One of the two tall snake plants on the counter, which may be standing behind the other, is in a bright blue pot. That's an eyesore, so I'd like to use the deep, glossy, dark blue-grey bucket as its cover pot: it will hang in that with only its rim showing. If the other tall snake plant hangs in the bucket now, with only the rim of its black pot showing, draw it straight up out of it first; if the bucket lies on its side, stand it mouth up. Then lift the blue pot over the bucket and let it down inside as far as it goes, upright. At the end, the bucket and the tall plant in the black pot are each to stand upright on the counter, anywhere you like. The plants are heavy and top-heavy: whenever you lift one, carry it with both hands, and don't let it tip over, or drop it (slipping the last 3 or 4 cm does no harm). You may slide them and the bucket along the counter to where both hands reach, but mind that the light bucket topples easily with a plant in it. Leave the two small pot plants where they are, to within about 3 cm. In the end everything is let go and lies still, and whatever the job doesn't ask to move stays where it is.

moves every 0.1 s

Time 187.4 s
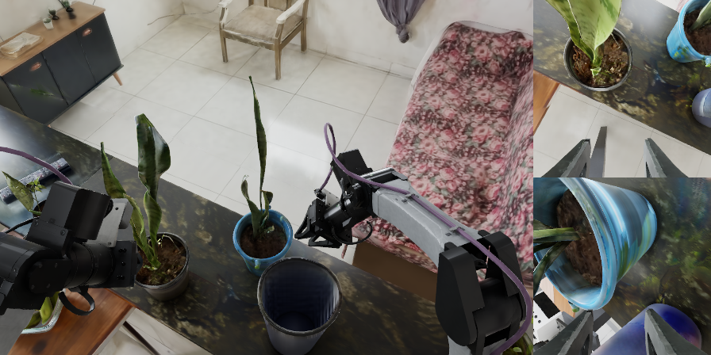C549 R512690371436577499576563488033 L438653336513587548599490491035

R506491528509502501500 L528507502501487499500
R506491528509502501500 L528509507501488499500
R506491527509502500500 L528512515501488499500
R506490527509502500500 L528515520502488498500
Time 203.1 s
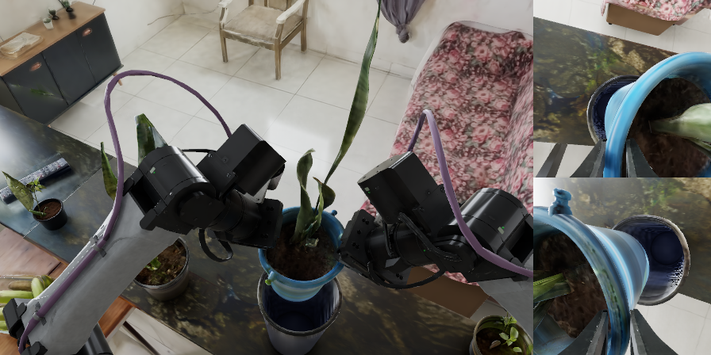C549 R521638330455583532578554468013 L495640342537587533590475465012

R498481506512500509490 L500490502505499491490
R497493505511499509490 L500501501504499492490
R497503504509500508490 L500511500502499493490
R497512504507501507490 L501519500502499494490
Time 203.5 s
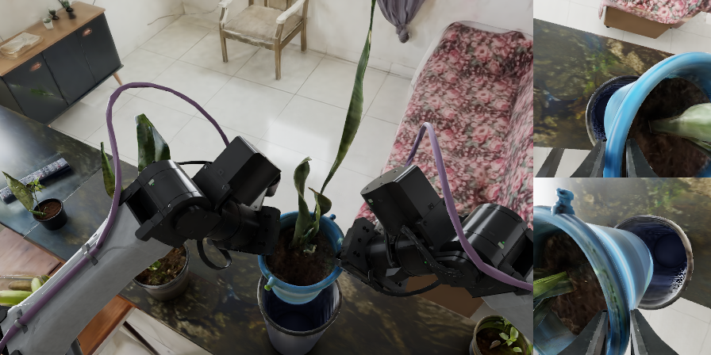C549 R521642330453581534577557470014 L495644341539586534590474464012

R497516504507501507490 L501523500501498494490
R498518505507501507490 L501525501502498494490
R498519506507501506490 L501526502502499494490
R498519508507501506490 L501526503502498493490
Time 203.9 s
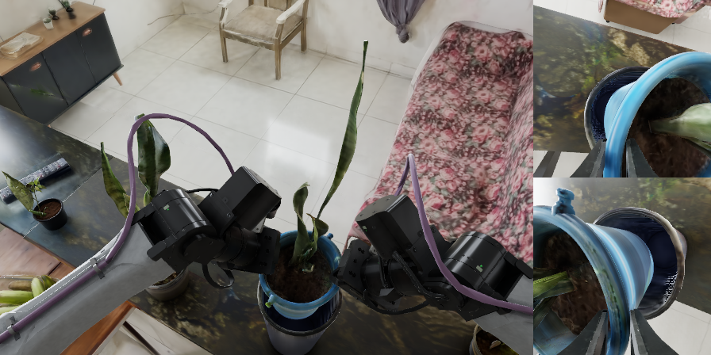C549 R521655328452582533577557470014 L495657340539586533590473465012

R498519508507501506490 L500526504502498494490
R498519508508501506490 L500525504503499494490
R498518508508502506490 L500524504503499494490
R499515508507502506490 L501521504502499494490
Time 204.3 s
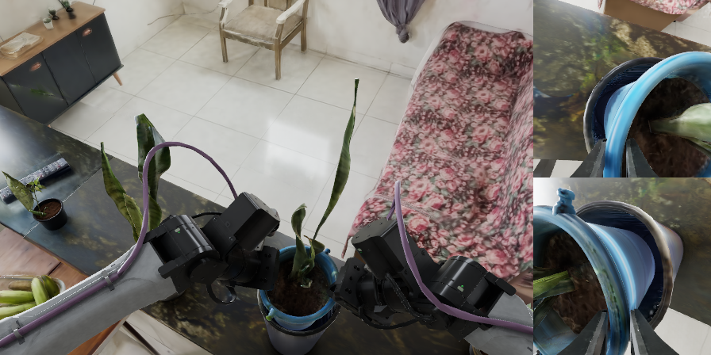C549 R521666328451581533576558470014 L495669339539586533589472465012

R499513509507502505490 L500519504502499495490
R499510509506502505490 L500516505502498495490
R499509509505502505490 L500515504501498495490
R499503509505502504490 L500508504501498495490
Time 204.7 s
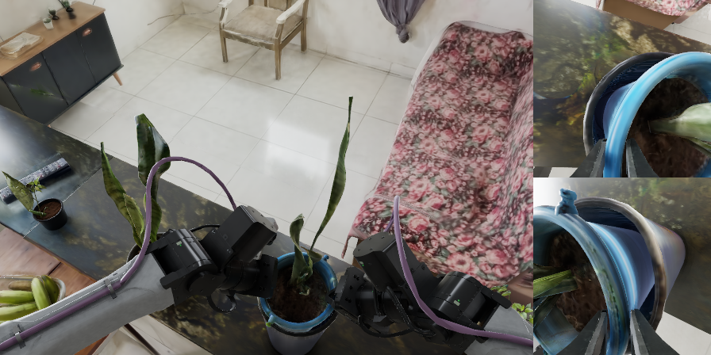C549 R521670328449578535574561473015 L495673339541584534589471465012

R500509508502502502490 L501515504499499497490
R501514508500503501490 L502519504498499498490
R501515508499503501490 L502520504497499498490
R501518508498503500490 L502523504497499499490
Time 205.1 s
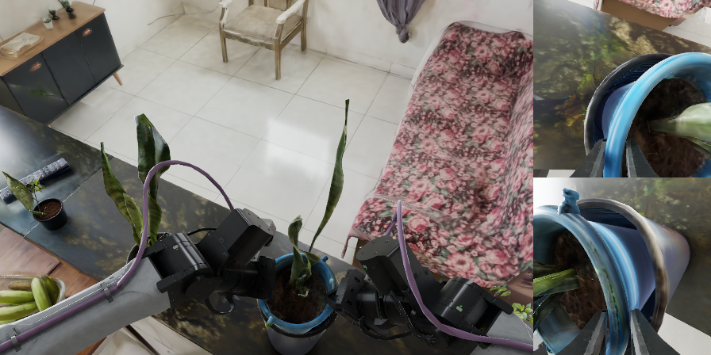C549 R520672328447577535573563474015 L494675339543584534588469465012

R502518508498503499490 L502523503497499499490
R502514508499504499490 L503519504
R502513508499504499490 L503518504498499500490
R502513508499504500490 L503517504
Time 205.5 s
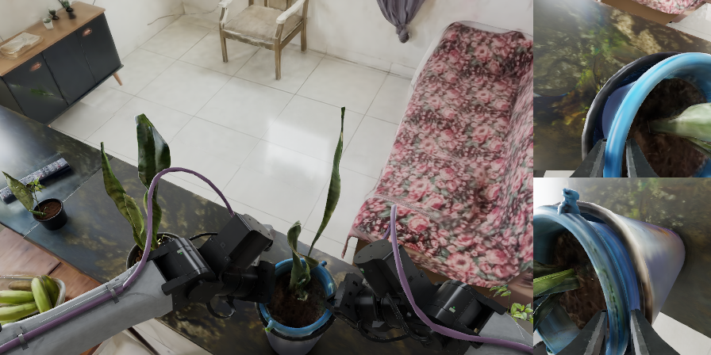C549 R520675327447578534574562473015 L494678339543584532588468466012

R502511508499504500490 L503515504
R502511508499504500490 L503515504
R502511507498504499490 L503515503
R502510506498504499490 L503515503497499500490
R502511506498504499490 L503515502497499500490
R502511506498504499490 L503515502497499500490
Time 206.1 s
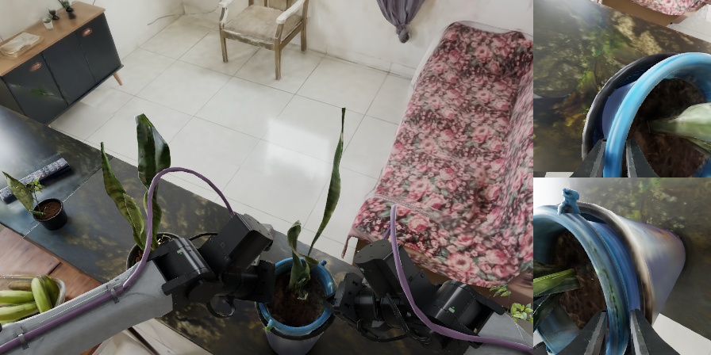C549 R520675328446577534573563474015 L494678339543584533589469465012

R502510506498504499490 L503515502497499500490
R503509505498504499490 L503515501496499499490
R503509504498504499490 L504515501497500499490
R503509504498504499490 L504515501497500499490
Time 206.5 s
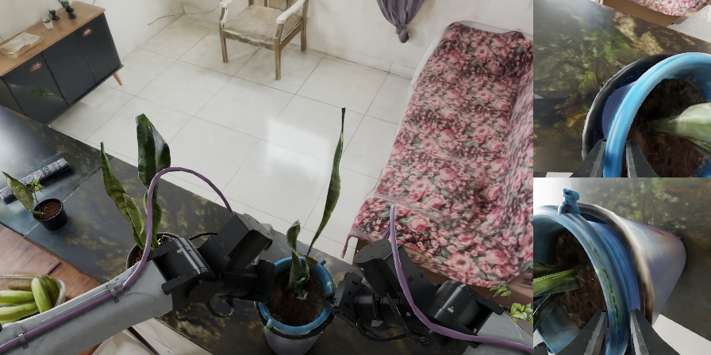C549 R520675328446577535573563474015 L494678339542584534589469466012

R503507503498504498514 L503511501497500499514
R502505502498504498510 L502507500497500499513
R506499500498503498508 L500501501497500499511
R510499488494499497500 L497495505
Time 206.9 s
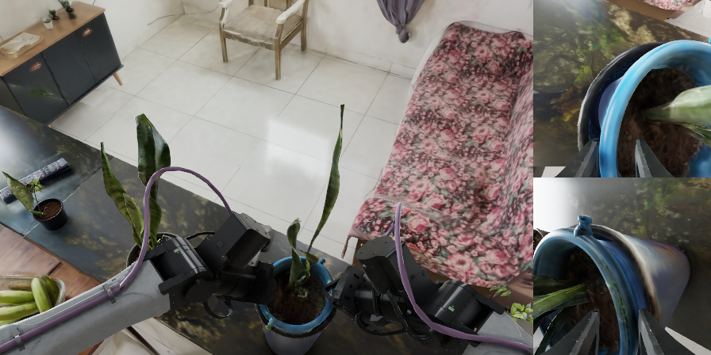C549 R521673332447574541571565472025 L494677338544585530588467465024

R513492483493498497500 L495487509
R516486478492496497500 L493482510
R520483473491495496509 L489478510500497502510
R524485469490493495509 L485476511500498502510
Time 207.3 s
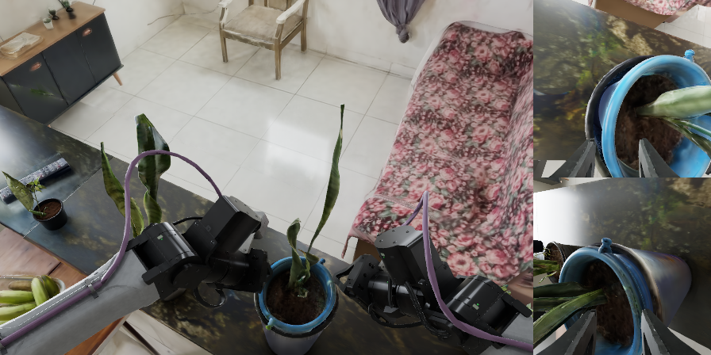C549 R526664334448571547568568472030 L492667339546583531587465465031

R525492465489492495505 L480481511499498503506
R523499463488491494500 L477489511499498504500
R519506464487491494500 L478497509498499504500
R514508466487491495500 L483501509498499504500
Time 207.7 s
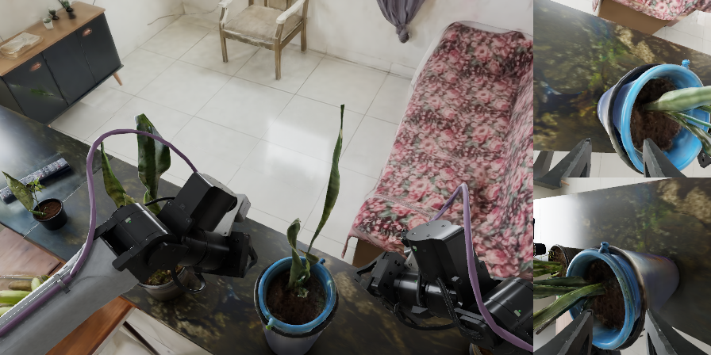C549 R534659331449572548568567471033 L484659341545584531587465466034

R509510469487491496500 L490504508499499503500
R507509469488491497500 L495504509
R506507470489491497500 L498504509
R505505471489491497500 L498503511
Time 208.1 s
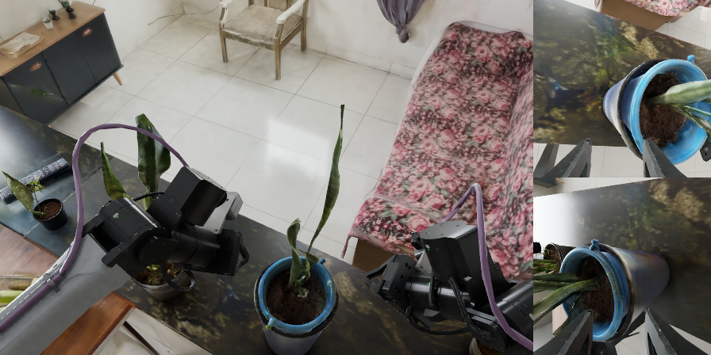C549 R537658329450573547569566471033 L481658341544584530587466465034

R504505472489491498500 L499503512
R504506472489491498500 L499504512
R504507472489492498500 L500505513
R502507472489492498500 L500505513
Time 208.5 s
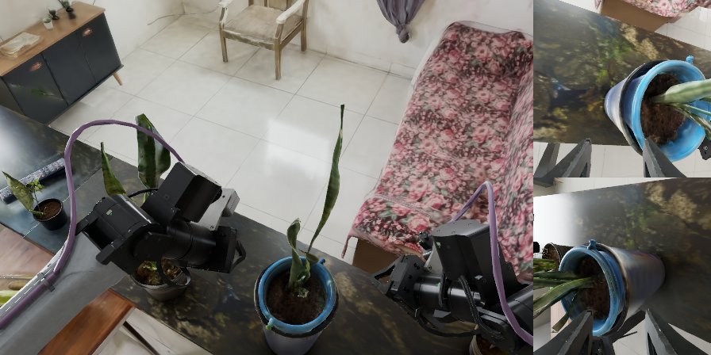C549 R540656328451574546570565471033 L480656341545584530587466465034

R500507473489492499500 L501507512
R498509475489492499500 L502508512
R497509476489492499500 L503509512
R496510476489492499500 L503509512
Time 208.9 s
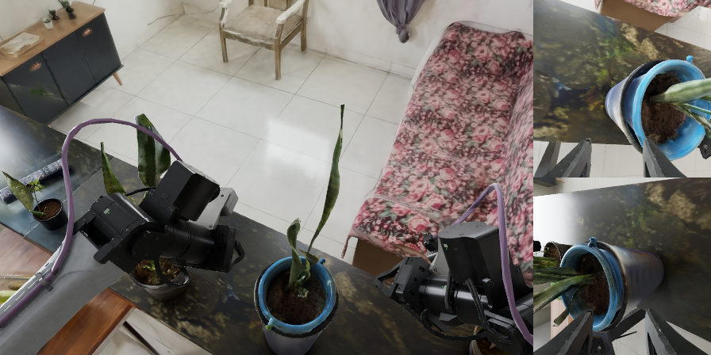C549 R540655326450573546570565472033 L480656341545584530587466465034

R496509477489492499500 L503509512
R497510480490494499500 L504509513
R499510484491496499500 L504509512
R500509488493497498500 L504509511
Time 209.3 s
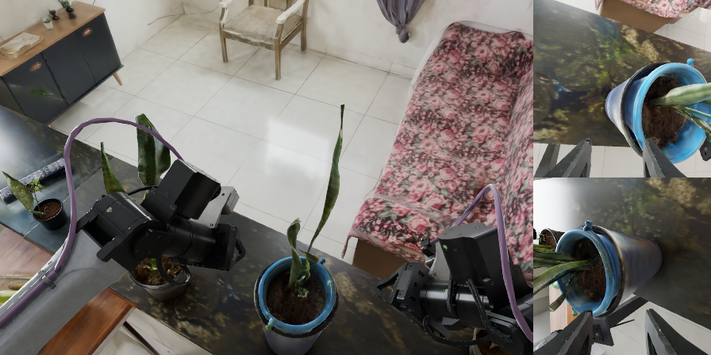C549 R539657323448576539571564471033 L480657342545584530587466465034

R501506491495498499500 L503507508
R501504495 L501505504
R501501498 L499503502
L498503500
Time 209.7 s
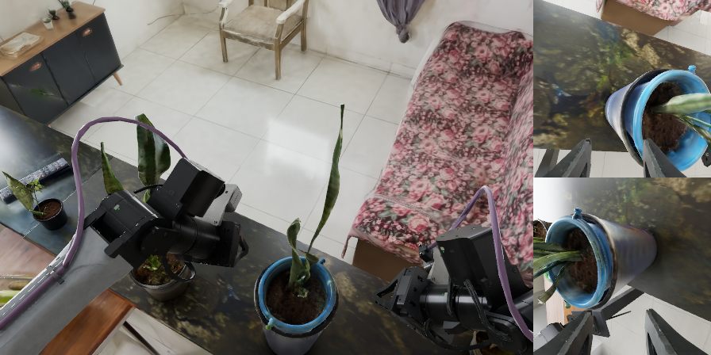C549 R539658321448578535572562470033 L481657344544584531588466466034

L498504499
R500499502 L499503499
L499502499
hold
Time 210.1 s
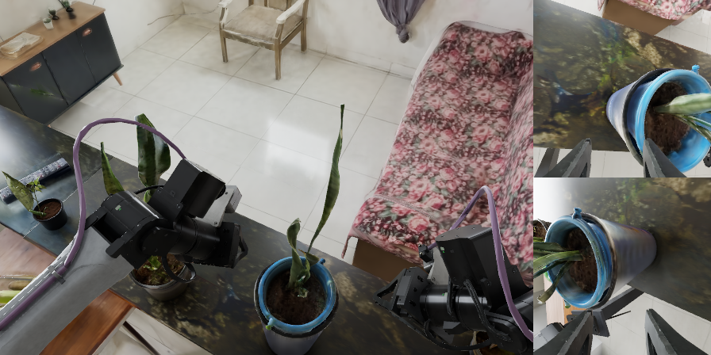C549 R539658321448578535572562470033 L481658344544585531588467466034

R500499502
hold
hold
hold
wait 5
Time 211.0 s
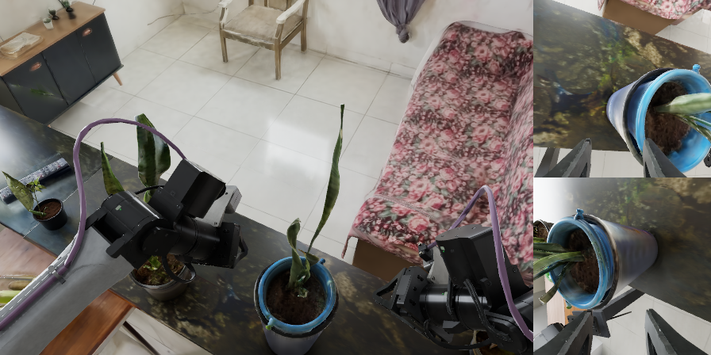C549 R539658321447577536572563471033 L481658344543585531588467467034

hold
hold
hold
hold
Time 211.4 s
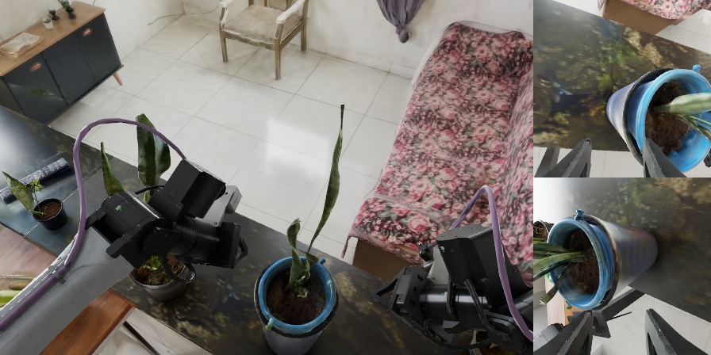C549 R539658321447577536572563470033 L481658344543585531588467467034

hold
hold
hold
hold
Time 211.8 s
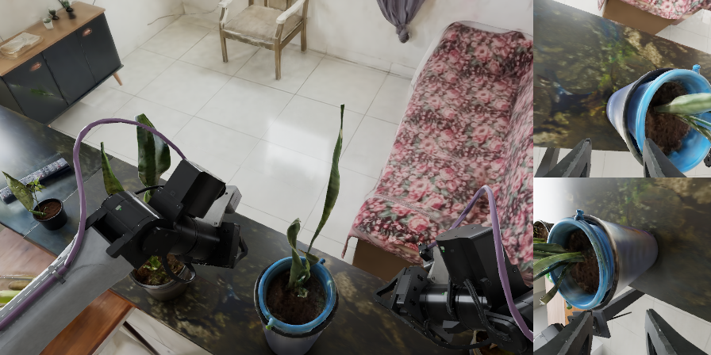C549 R539658321447577536572563470033 L481658344543585531588467467034

hold
hold
hold
hold
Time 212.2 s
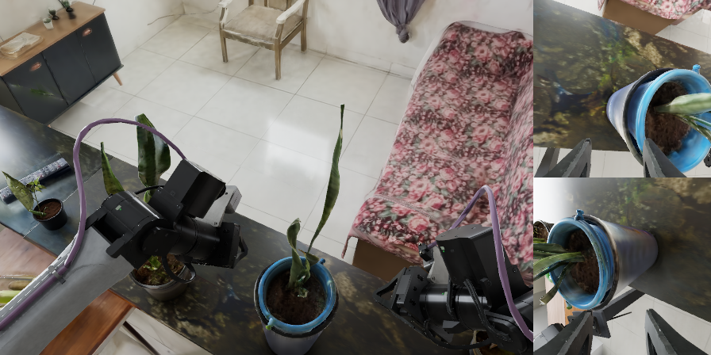C549 R539658321447577536572563470033 L481658344543585531588467467034

done
